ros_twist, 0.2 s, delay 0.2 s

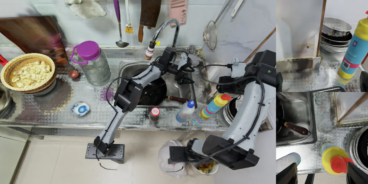R 248 -336 294, 43 -4 -90, -8 -100 1, 59. L 389 -243 188, -25 -95 -19, -96 22 15, 91. Camera -99 35 845, 49 3 -87, 4 -100 -1

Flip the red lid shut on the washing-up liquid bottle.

finished: true
